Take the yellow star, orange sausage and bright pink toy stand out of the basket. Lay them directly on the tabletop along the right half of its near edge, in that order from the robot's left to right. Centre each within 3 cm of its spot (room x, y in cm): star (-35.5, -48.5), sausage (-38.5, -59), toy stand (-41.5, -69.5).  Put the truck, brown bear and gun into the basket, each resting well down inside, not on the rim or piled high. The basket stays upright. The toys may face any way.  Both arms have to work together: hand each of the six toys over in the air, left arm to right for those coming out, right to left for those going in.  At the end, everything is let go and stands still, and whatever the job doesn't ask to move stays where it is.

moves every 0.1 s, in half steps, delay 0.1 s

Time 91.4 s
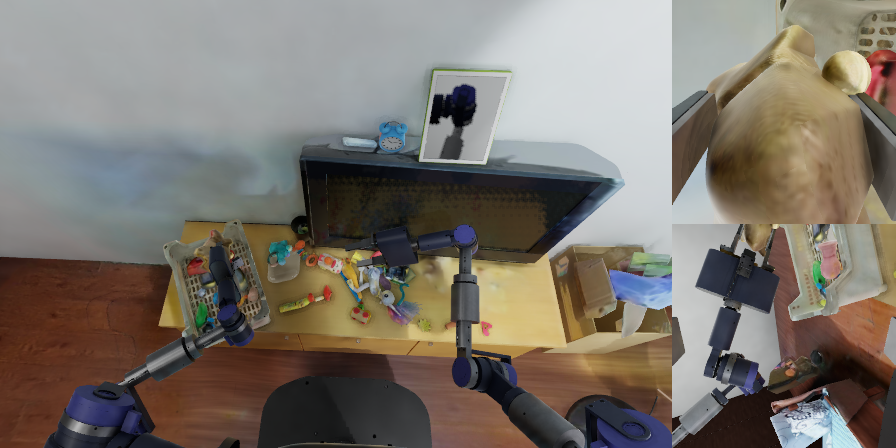C562 R515766368407536496536592489090e586757286 L413794385472554579521584450057e365765272

L507594518e514508493
L505626516e520510491
L504632508e520510493
L502616500e518508493
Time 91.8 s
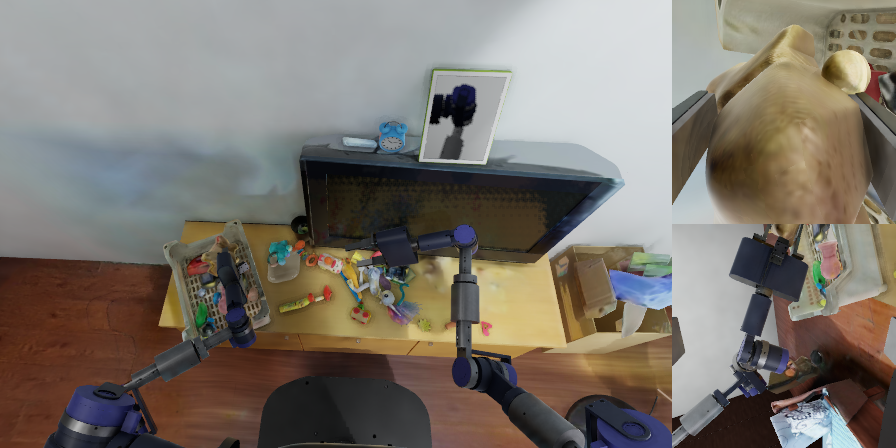C562 R515766368407536496536592489090e586757286 L413811388471554579522584451057e367766271

L500576498e512506495
L500530500e504502498
L502504500
hold
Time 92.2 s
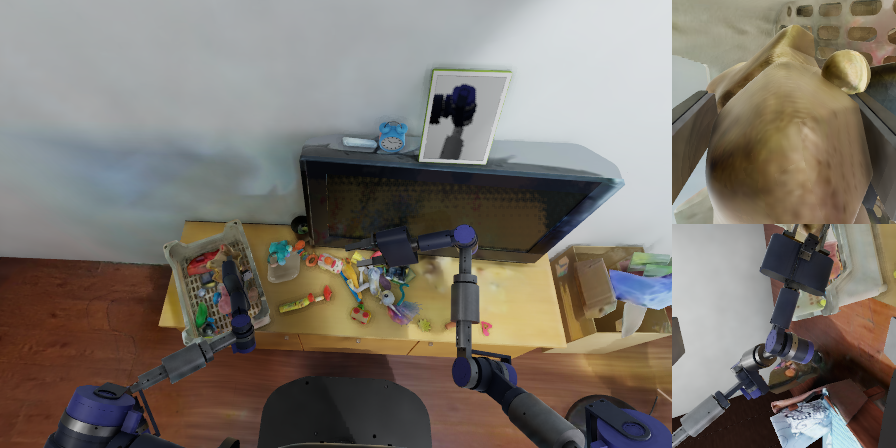C562 R515766368407536496536592489090e586757286 L412828388471554579521584450057e370768270

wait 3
R500514498500500494500e502500500
R502548496499500478500e510504502
R512594493498500458500e520508501
R530630495499502438500e528512501
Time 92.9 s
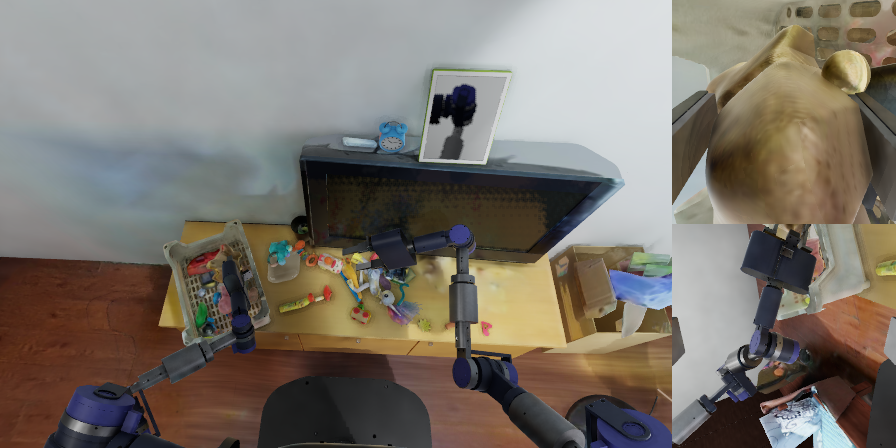C562 R514773366412546495547588488090e587758286 L412828388471554579521584450057e370768270

R556652498505506426500e534516499
R584656506512508419500e540518496
R611644519518510417500e544518498
R625624527523510421500e546516500
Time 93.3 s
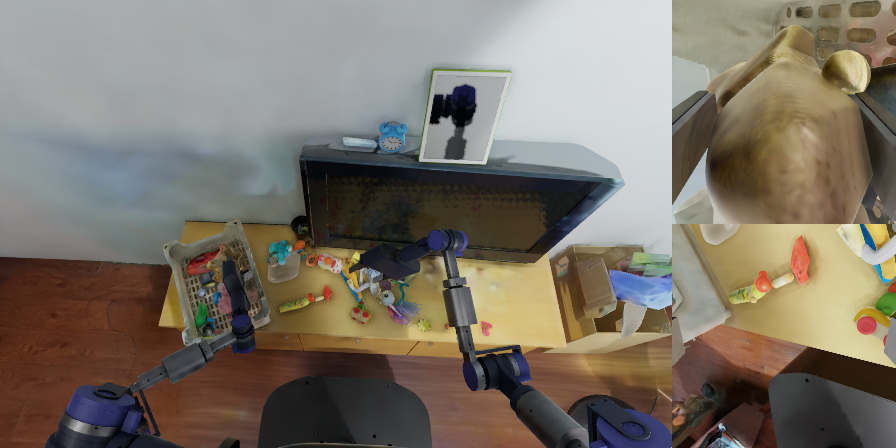C562 R528804367449586502585551487090e594761286 L412828388471554579521584450057e370768270

R626592533527508429500e544514498
R614562535527506441500e538512498
R587538528522504457500e530508499
R553518518513500473500e518504499
